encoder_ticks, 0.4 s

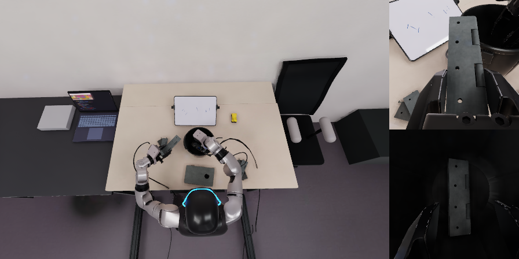R joints -93 -25 52 35 49 77 27, 376 -23 94, 29 33 -90, 75 -66 0, 55. L joints -31 53 17 -12 -32 54 -57, 333 166 181, 62 -69 -37, -74 -67 1, 37. Camera 48 17 1081, 40 0 -92, -4 -100 -1
995,1761,2645,2448,2603,2923,2355,55,1698,2651,2238,1912,1686,2658,1395,37

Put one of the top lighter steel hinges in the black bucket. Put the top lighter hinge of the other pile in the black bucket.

1270,1555,2264,1978,2822,2916,2096,56,1597,2593,2148,1846,1681,2785,1504,19
